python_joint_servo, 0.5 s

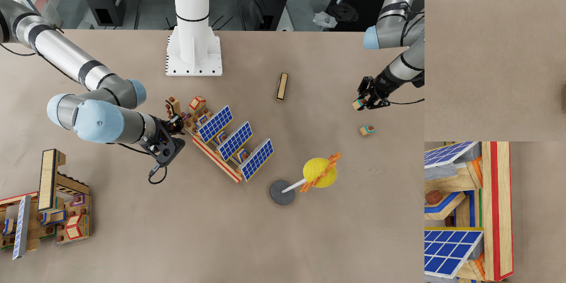R joints 44 -44 70 -64 147 27, 501 -58 119, -32 38 -87, 56 -66 -50, 31. L joints -57 -74 -102 -124 -128 -139, 371 652 89, 0 0 -100, 100 10 0, 32. Camera 800 5 697, -43 7 -90, 6 100 5
right.servo_j([0.763, -0.766, 1.226, -1.125, 2.573, 0.470])
right.gripper.move(0.031)
left.servo_j([-0.994, -1.288, -1.787, -2.173, -2.225, -2.430])
left.gripper.move(0.032)

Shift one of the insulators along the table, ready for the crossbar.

right.gripper.move(0.030)
left.servo_j([-0.879, -1.219, -1.635, -2.459, -2.163, -2.548])
left.gripper.move(0.000)
